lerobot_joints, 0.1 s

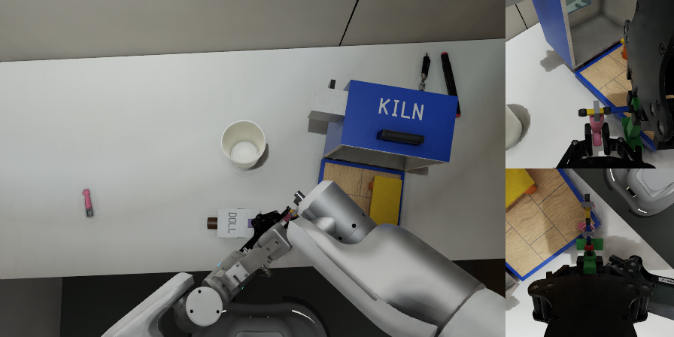R joints 103 12 -128 -65 -62 -61 2, 479 -89 115, -1 0 -100, -70 71 1, 14. L joints -37 22 65 -80 -40 18 5, 502 -50 68, 63 -61 -49, -71 -70 -5, 12. Camera 444 10 866, 19 1 -98, 1 -100 -1
{"right_j1.pos": 102.6, "right_j2.pos": 11.5, "right_j3.pos": -128.4, "right_j4.pos": -65.0, "right_j5.pos": -61.6, "right_j6.pos": -61.3, "right_j7.pos": 2.0, "right_grip.pos": 20, "left_j1.pos": -36.6, "left_j2.pos": 22.4, "left_j3.pos": 65.4, "left_j4.pos": -80.3, "left_j5.pos": -39.5, "left_j6.pos": 18.1, "left_j7.pos": 5.4, "left_grip.pos": 17}

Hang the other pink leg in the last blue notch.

{"right_j1.pos": 102.6, "right_j2.pos": 11.5, "right_j3.pos": -128.4, "right_j4.pos": -65.0, "right_j5.pos": -61.6, "right_j6.pos": -61.3, "right_j7.pos": 2.0, "right_grip.pos": 0, "left_j1.pos": -36.2, "left_j2.pos": 22.1, "left_j3.pos": 65.7, "left_j4.pos": -80.8, "left_j5.pos": -39.4, "left_j6.pos": 18.3, "left_j7.pos": 5.9, "left_grip.pos": 0}
